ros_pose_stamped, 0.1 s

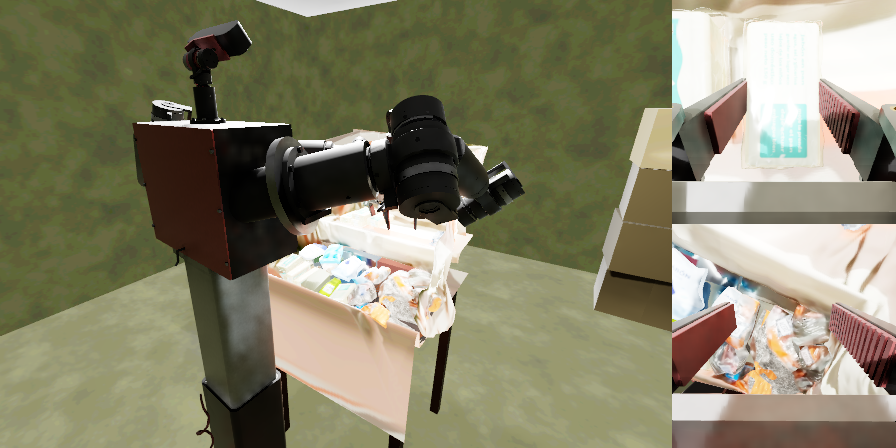R 492 -151 122, 28 1 -96, 40 -91 11, 79. L 697 61 55, 47 1 -88, -3 -100 -2, 56. Camera -430 -635 506, 72 60 -34, 64 -77 0
right_pose: {position: {x: 0.4922, y: -0.1509, z: 0.1220}, orientation: {x: 0.967, y: 0.213, z: 0.138, w: 0.027}}
right_gripper: {position: 0.0790}
left_pose: {position: {x: 0.6966, y: 0.0615, z: 0.0552}, orientation: {x: -0.970, y: 0.015, z: -0.241, w: 0.009}}
left_gripper: {position: 0.0561}

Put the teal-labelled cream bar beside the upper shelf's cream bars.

right_gripper: {position: 0.0803}
left_pose: {position: {x: 0.6999, y: 0.0614, z: 0.0401}, orientation: {x: -0.971, y: 0.015, z: -0.240, w: 0.008}}
left_gripper: {position: 0.0490}
